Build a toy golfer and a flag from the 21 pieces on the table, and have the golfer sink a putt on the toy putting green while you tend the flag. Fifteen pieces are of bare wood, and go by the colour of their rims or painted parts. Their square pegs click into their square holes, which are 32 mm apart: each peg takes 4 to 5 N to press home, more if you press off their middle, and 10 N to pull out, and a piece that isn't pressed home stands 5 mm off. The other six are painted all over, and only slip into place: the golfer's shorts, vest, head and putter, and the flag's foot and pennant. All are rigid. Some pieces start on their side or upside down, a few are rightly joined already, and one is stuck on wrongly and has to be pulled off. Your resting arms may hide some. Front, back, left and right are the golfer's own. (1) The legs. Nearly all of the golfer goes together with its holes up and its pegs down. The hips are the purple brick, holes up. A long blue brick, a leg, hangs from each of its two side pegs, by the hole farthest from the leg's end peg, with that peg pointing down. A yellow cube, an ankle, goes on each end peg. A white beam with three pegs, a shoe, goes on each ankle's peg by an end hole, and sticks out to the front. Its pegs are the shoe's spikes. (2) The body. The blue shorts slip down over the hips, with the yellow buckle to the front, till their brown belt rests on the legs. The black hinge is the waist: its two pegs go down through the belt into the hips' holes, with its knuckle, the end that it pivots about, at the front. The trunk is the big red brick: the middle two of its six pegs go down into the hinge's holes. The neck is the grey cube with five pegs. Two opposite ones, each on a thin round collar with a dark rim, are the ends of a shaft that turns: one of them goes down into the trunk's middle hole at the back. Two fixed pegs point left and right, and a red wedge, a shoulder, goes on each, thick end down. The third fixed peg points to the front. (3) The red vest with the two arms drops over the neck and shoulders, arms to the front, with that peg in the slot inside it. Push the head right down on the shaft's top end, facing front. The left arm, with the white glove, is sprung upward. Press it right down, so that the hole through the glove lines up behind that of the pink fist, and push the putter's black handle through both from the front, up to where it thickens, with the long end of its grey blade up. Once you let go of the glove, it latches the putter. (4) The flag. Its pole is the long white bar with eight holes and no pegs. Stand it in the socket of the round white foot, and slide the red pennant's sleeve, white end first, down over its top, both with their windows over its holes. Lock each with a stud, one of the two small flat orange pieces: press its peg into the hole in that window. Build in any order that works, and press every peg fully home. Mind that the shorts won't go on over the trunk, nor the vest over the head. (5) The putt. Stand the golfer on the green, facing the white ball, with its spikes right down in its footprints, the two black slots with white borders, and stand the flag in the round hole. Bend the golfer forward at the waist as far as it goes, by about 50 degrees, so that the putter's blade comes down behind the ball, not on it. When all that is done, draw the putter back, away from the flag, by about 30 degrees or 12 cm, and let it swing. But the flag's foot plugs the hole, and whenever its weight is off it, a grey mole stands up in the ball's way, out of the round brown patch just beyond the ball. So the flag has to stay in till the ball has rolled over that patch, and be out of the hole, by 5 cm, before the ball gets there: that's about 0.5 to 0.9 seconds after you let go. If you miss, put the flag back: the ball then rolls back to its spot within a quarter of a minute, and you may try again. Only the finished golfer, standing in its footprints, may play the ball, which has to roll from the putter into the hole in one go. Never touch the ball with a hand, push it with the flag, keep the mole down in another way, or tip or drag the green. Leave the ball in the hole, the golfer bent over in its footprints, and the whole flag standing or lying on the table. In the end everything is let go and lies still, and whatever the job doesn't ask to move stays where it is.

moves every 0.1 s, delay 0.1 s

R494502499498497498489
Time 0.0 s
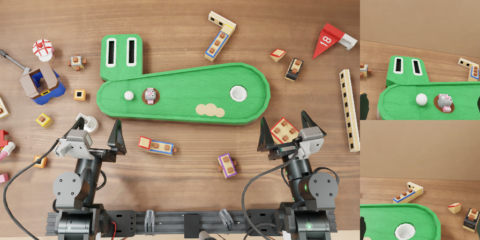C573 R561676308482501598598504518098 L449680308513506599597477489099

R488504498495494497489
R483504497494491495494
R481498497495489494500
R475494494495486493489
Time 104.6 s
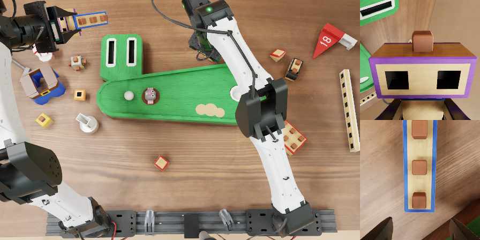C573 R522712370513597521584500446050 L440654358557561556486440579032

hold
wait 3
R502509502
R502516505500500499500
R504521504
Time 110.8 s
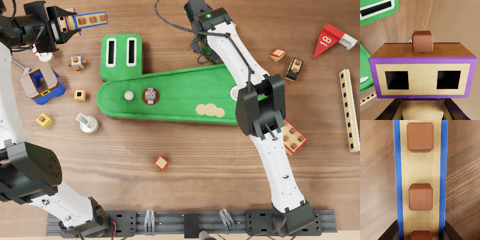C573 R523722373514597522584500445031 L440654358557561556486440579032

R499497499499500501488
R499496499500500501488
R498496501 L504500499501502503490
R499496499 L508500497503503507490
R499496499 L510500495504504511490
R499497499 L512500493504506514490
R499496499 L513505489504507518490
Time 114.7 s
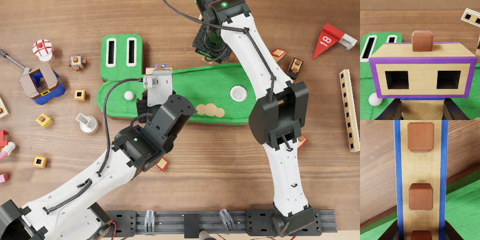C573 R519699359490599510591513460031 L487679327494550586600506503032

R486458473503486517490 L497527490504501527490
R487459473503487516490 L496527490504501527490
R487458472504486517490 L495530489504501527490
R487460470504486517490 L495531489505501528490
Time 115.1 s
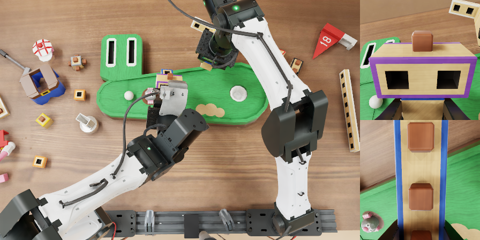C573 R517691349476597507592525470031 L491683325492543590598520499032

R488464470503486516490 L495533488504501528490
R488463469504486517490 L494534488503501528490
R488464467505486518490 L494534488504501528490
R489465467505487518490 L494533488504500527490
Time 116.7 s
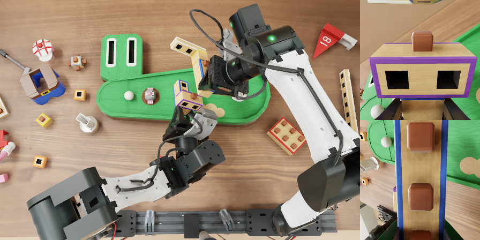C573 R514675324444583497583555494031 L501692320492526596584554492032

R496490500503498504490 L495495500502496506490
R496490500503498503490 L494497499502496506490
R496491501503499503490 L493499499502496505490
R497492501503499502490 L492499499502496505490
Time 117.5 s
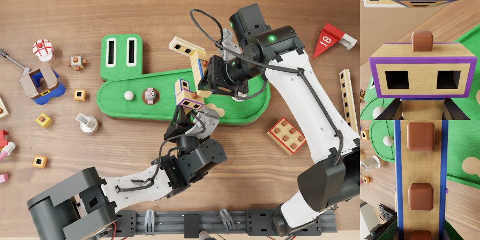C573 R514675324443582497582556495031 L501692320491527596583555492032

R498492501503500502490 L493498499502496504490
R498493501 L493498499502496504490
R498495501 L493498499502496504490
R498496500 L493498499502496504490
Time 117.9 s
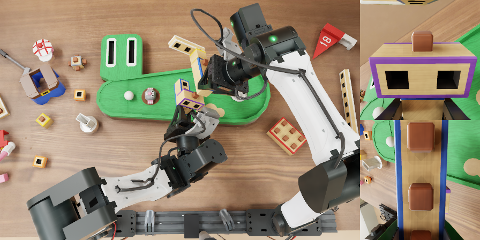C573 R514673324443582498582557496031 L501692320491527596583555492032

R499497500 L493498499502496504490
R499497500 L492498499502496504490
R499497500 L492498499502496504490
R499497500 L493499499502496504490
R499497500 L494499499502497504490
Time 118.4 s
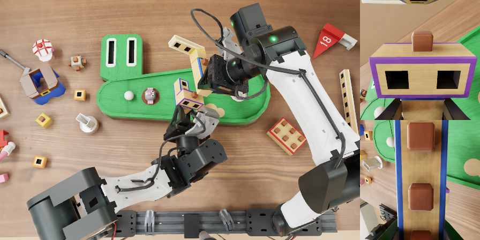C573 R514673324442582498582557496031 L501691320490526596583555493032

R499497500 L495500499501497504490
R499498500 L495500499501497503490
L495500499501497503490
L495500499501497503490
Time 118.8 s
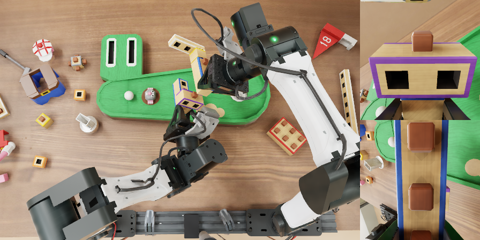C573 R514673324442582499581558497031 L501691320490526596583556494032

L495500499502497503490
L495500499502498502490
L495500499502498502490
L494502498501498504490
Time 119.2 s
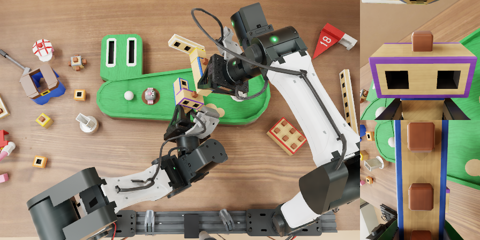C573 R514673324442581499581558497031 L501691320490525596583555494032

L494503498500497504490
L494503498500497504490
L494502498501498503490
L495500499502497502490
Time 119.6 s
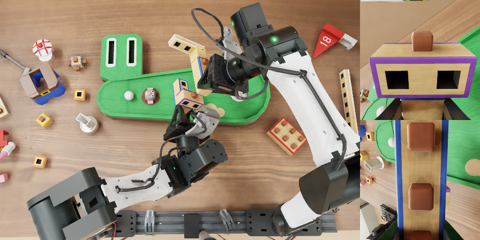C573 R514673324442581499581558496031 L501691320490526596582557494032

L495501499501497502490
L494502499501497503490
L495501499501498503490
L495501499501498502490
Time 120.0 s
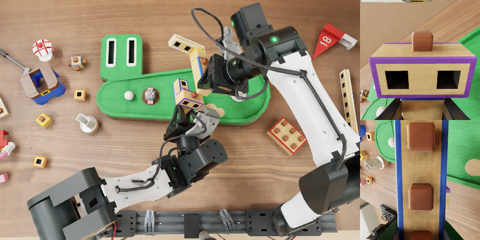C573 R514673324442581499581558496031 L501691320490526596582556494032

L495501499501497502490
L497497499502498502490
L499493500502499501490
L501489501502500501490
L503486501502501500490
L502489501
L501495500
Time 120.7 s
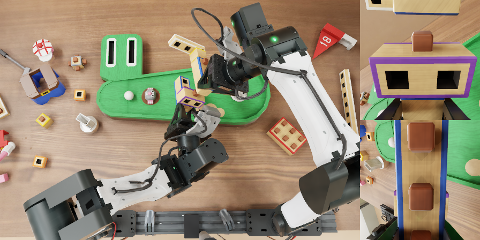C573 R514673324442581499581558496031 L502687321491524597584555494032

hold
hold
hold
L500500500500500504490
L500500500500501505490
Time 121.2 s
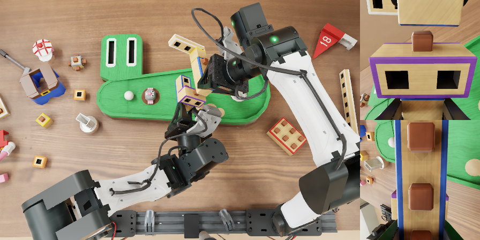C573 R514673324442581499581558496031 L502687321492524597583555493032

L500500500500500504490
L499501500499500503490
hold
hold
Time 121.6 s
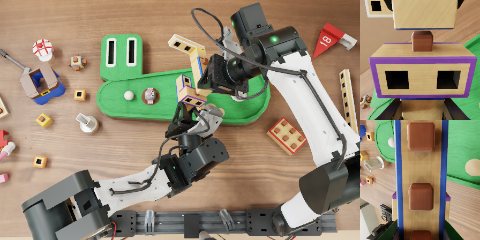C573 R514673324442581499581558496031 L502687321492524597582557493032

hold
hold
L501498501
L502496502501500499490
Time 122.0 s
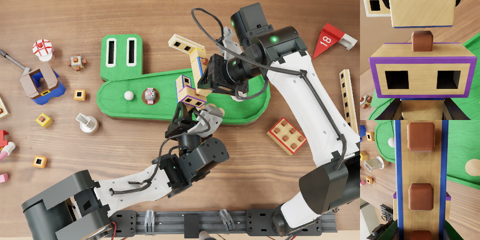C573 R514673324442581499581558496031 L502687321491525596581558492032

L503495502
L503495502
L503496502
L502498501
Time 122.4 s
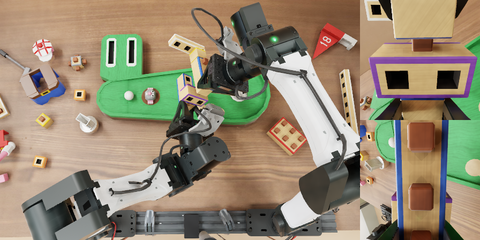C573 R514673324442581499581558496031 L503686321492524597582557493032

L501498501
L501498501
L501498501
L501498501
L501498501
L501498501
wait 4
L500499501501498500490
L501498501501497501490
L500498501501496501490
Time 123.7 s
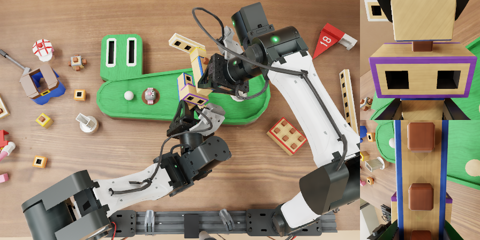C573 R514672325442581500581558496031 L503685322491524597581558493032

R500502500 L499500500502496501490
R501502500 L498502499502496500490
R501503500 L498502499502497500490
R501503500 L498502499501497500490
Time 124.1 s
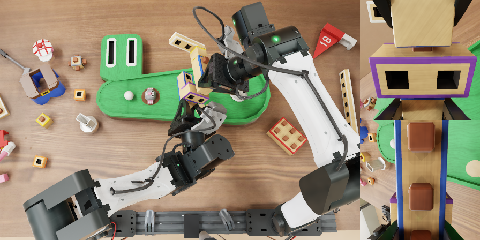C573 R514672325441581500581559496031 L504684322489523597580559495032

R500503499 L499502499501497500490
R500503499 L499502499
R501503500 L500503499501498499490
R501503500 L500503499
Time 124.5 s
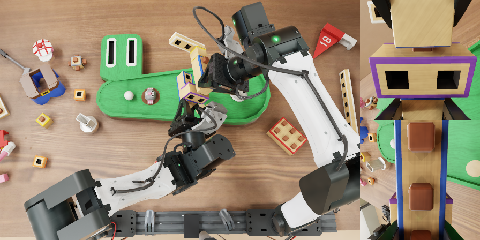C573 R514672325441581500581559496031 L504684322488523597580560495032

R501503500 L500503499
R500503500 L500503499
R500503500 L500503499
R501503500 L500503500
R501503500 L500503500
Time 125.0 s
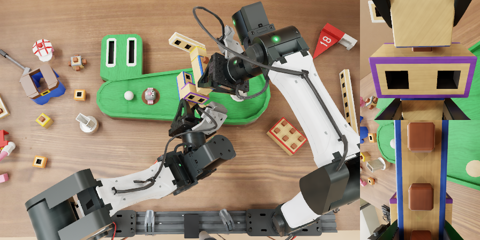C573 R514672325441581500581559496031 L504684322488522597580559496032

R500503500 L500502500
R500503499 L499502500
R501503500 L500502500
R501503500 L500502499
R501503500 L499502500
R500503500 L499502500
R500503500 L499502500
R501503500 L500502500
R501503500 L499502500
R500503500 L499502500
R500503499 L499502500
R501503500 L500502499
R501503500 L499502500
R501503500 L499502500
R500503499 L500502499
R500503499 L499502500
R501503500 L500502500
R501503500 L500502500
R500503500 L499502500
R500504498498499499490 L501499500500501499490
R499505498 L503497500
R498507497 L504495501501501498490
R498508496497499499490 L506492501501501497490
R497510495496498499490 L507490501501501497490
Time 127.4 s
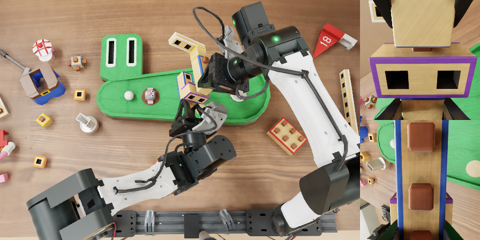C573 R514672325441581500581559497031 L504684322488522597581559497032

R497511494495498499490 L508487501502502496490
R496511494495498499490 L508488501502502496490
R496513493495498499490 L508486501502502496490
R495514492494498499490 L509485501502502495490
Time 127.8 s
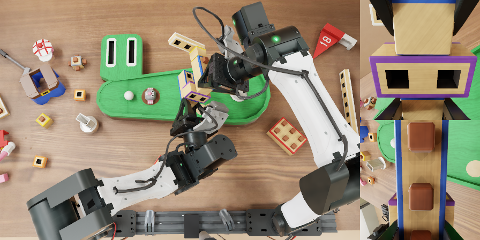C573 R514672325441581500581559497031 L504683322488522597581558497032

R494516491493498499490 L510483501502502494490
R494517490493498498490 L512480502502502493490
R493518489492497498490 L513478502503502492490
R493520488491497498490 L514475502504503491490
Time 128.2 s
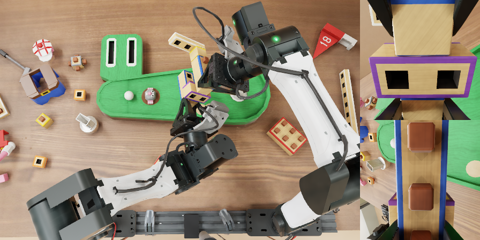C573 R514672325441581500581559497031 L505683322488522597581559497032

R493520488491497498490 L515475502504503491490
R492521487491497498490 L516473502504503491490
R491522486490496498490 L517470502504503490490
R491524485489496498490 L518467503505504489490
R490525484489496498490 L520464503505504488490
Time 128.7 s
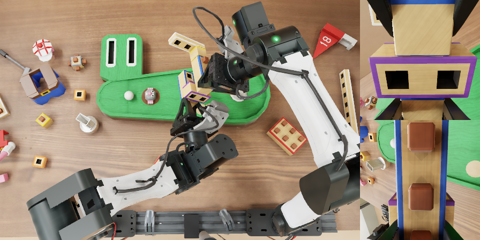C573 R514672325441581500581559497031 L505683322488522597581559497032

R489526484489496498490 L521462503506504488490
R500500500500500500490 L500500500500500500490
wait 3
R499501499499500500525
R499501499499500500525
R499501499499500500516
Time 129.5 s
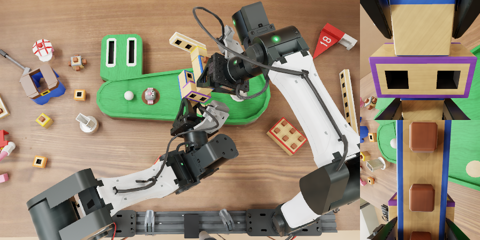C573 R514672325441581500581559497054 L505682322488522597581558497032

hold
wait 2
R507489502501501501500
R514476505502502501500
R515473508504501502500
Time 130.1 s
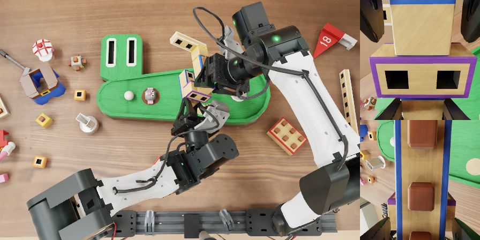C573 R514671324441581499581559496055 L505682322488522597582558497032

R515473507505504504500
R515478501502506505500
R512483498500508506500 L497500501499499496490
R508487498500509508500 L496498503498497492490
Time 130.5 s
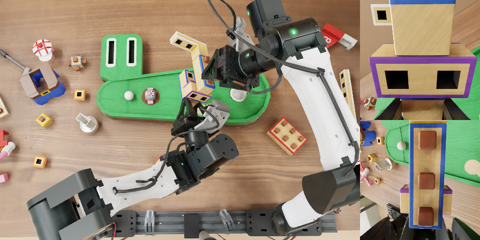C573 R519663326438579504578562495055 L505683322488522597581558497032

R505495498499510508500 L495496504498496488490
R504503497495510508500 L497490506499496483490
R504505498493513510507 L495486507499494477490
R503503499493516513507 L494483506498493473490
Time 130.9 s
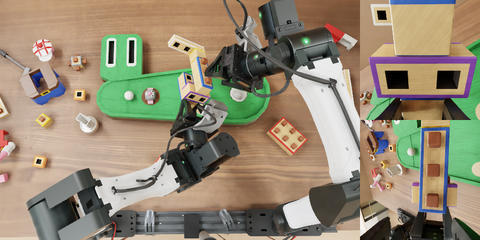C573 R519662326432573510572569490058 L504685322487529595585553496032

R503501498493516513506 L496480506498493468490
R502500496492514511500 L497479506498493466490
R502501496492512510500 L497481506498492466490
R503504497493512509500 L497482505497492466490
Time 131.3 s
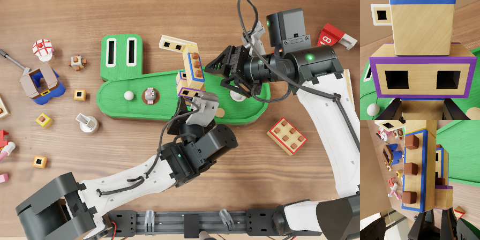C573 R518661327425564518561577479063 L502682323489537592595530500032

R504504498493512509500 L497483505497492467490
R504503497493511508500 L497482505497492467490
R504503498493511508500 L497482505497492468490
R504504498494511508500 L497482505497493468490
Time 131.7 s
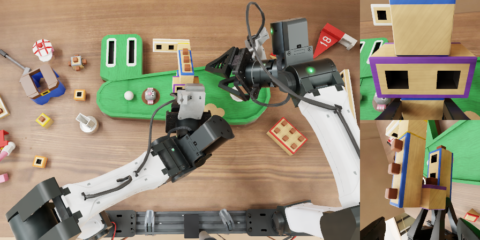C573 R518662327422558524552581472063 L501679324493544589600502506032

R504504498494511508500 L497482505497493468490
R504505498493511508500 L497482504496493469490
R505505499493512508500 L497482504496493470490
R505506499493512508500 L498482504496493470490
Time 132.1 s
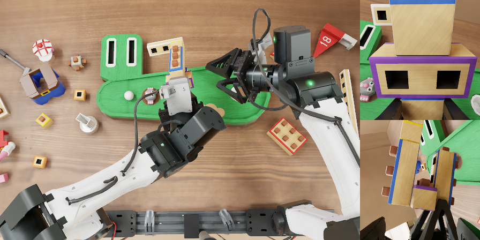C573 R518661327420552530543584468063 L500677325499549587597479513032

R505506500493512508500 L497482504496494470490
R505506500493512508500 L497482504495494470490
R505507500493512507500 L497482503495494470490
R504508499493512507500 L498483503495494470490
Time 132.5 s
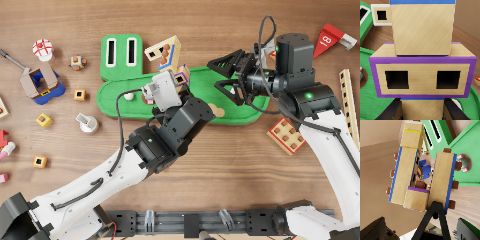C573 R517661328419545537531587462063 L499674326508554584584451523032

R504508499493512507500 L499484503495494471490
R504508500493512507500 L498485502495495471490
R504508501493512507500 L498486502495495471490
R504508501493512507500 L498488501495495471490
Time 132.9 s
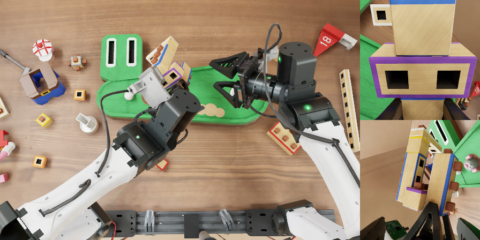C573 R518661328419539543521589459063 L498672327516555582569435531032

R503509501493512507500 L498490500494495472490
R503509502493512507500 L497493499493496473490
R502510503493511506500 L497494499493496473490
R502510504494511505500 L498493499493496472490
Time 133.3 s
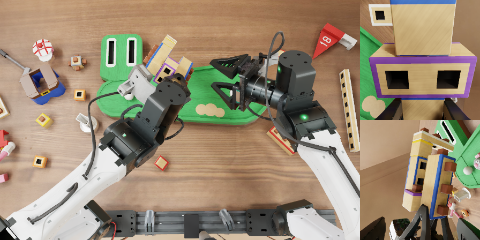C573 R517660328419533549509589455063 L497667329526553581543419539032

R500516507493510504500 L498494498493496472490
R498521510492509503500 L498494498493496473490
R497519511493508502500 L498494498493497473490
R495519512494507501500 L498494498493497473490
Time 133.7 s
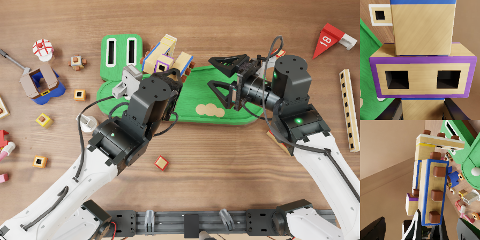C573 R515661330420530552502588453063 L496664330535548580517412545032

R494514513496506500500 L499497497494499480490
R493511513497506500500 L501499495495500488490
R496509511498505500500 L502500495497501494490
R497507511499505500500 L500500496499502496490
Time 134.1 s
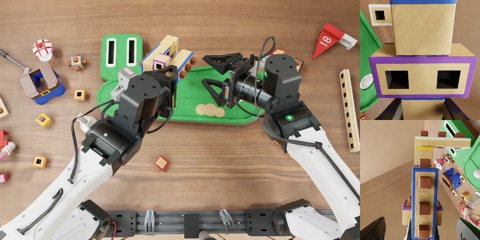C573 R512663332421530553501587451063 L496663330539546580503413549032

R497508511499505500500 L500499496500502497490
R495510510498504499500 L500499497
R496510510498504499500 L499499497
R496509510499504499500 L499498497
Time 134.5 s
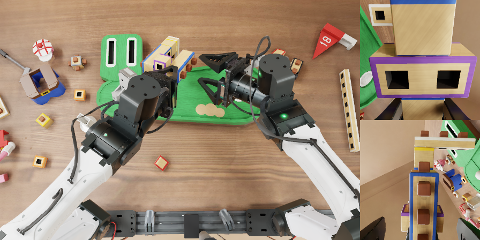C573 R510665333421530553500587451063 L497663330540546579502413550032

R496507511499504500500 L499498497
R496506510499504500500 L499498497
R498505509499504500500 L499498497
R500502508500504500500 L499498497
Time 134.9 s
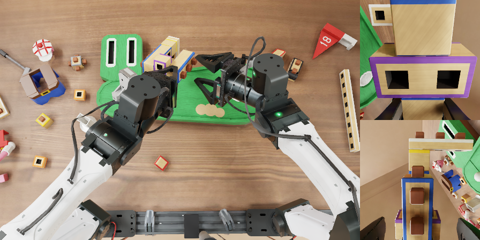C573 R508667334421531553500587450063 L497662330541546579501413549032

R502501508500504499500 L499499498
R502501507500504499500 L499502499
R502501507500504499500 L499503499
R501501507500504499500 L499503499
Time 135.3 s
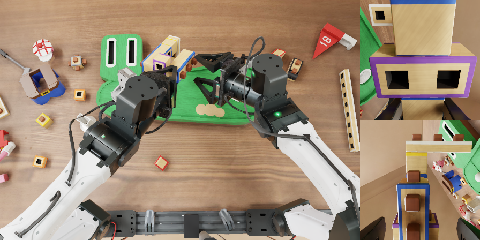C573 R508667334421531554500587450063 L497661329542545579501413549032

R501501507500503500500 L499502500
R501501507500503500500 L499502500
R502501507500503500500 L499502500
R502501507500503500500 L500502500
R502501507500503500500 L500502499
R502501507500503500500 L500502500
R502502507500503500500 L500503500
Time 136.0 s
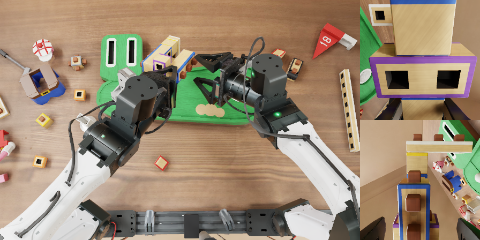C573 R508667335421531554500587450063 L497661329542545579501413549032

R502501506500503499500 L500502500
R502500505 L500503500
R502499504 L500503500
R501500503 L500502500
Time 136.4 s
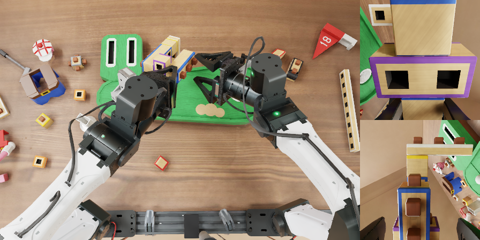C573 R508667335422531555499587450063 L497661329542545579501413549032

R501500503 L500503499
R501500503 L500503500
R501500503 L499503500
R501500503 L500502500
R501500503 L500503500
R501500502 L499502500
L500502500
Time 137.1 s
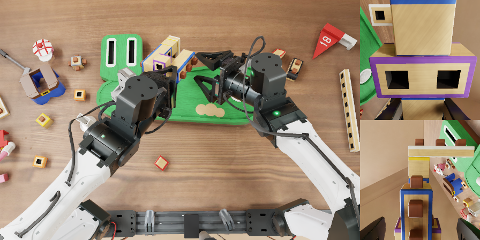C573 R508667336423531556499587451063 L497661329542545579501413549032

L500502500
L500502500
R494501505 L499502500
R489502508 L500502500
R486503509499500500500 L500502500
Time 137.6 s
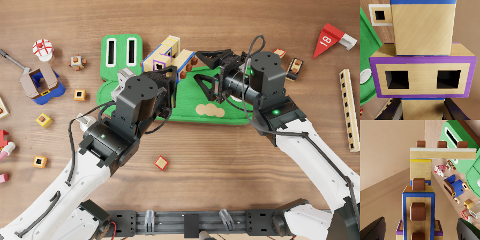C573 R507667338423531556500587450063 L497661329542545579501413549032

R489502507 L500502500
R491500506 L500502500
R492499506 L500502500
R492500506 L500502500
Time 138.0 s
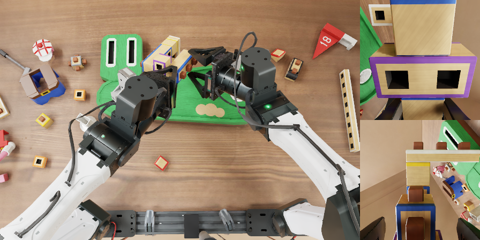C573 R504668339423532555500586449063 L497661329542545579501413549032

R492501506 L500502500
R492500505
R493500504
R496499503
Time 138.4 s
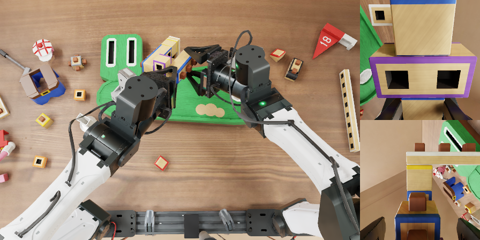C573 R502669341423533555500586449063 L497662329542545579501413549032

R498498501
R498498501
R498497501
R498497500
R498498500
R498498500
R498498500
R498498500
R498498500
R498498500
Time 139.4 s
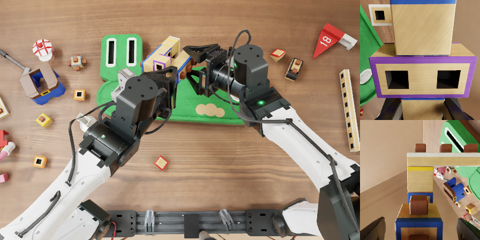C573 R501669342424532556500586449063 L497662329542545579501413549032

hold
hold
hold
hold
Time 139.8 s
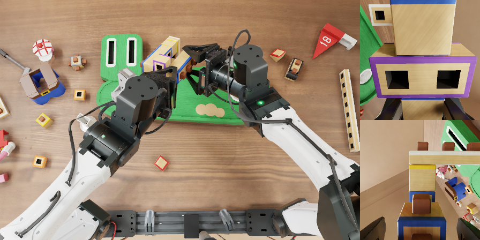C573 R501669342423532556499586450063 L497662329542545579501413549032

R500500500499500500460
R500500500499500500460
R500500500500500500475
R500500500500500500488
